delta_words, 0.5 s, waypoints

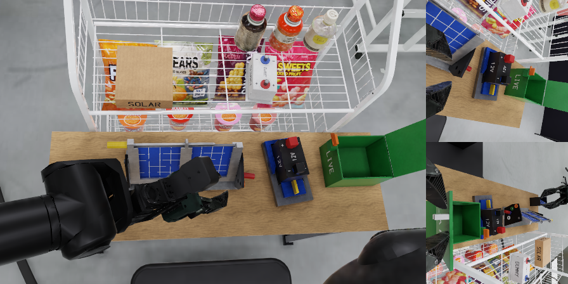R 637 724 259, -82 56 -6, -6 1 100, 46. L 128 776 169, 68 67 30, 41 -1 -91, 32. Camera 854, 13 94 32, 99 -14 0

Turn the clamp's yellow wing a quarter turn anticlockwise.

R right 10 up 20 near 40 tipnear 1 cw 6 tipright 2 open 30 L left 1 up 1 near 1 tipaway 0 open 1
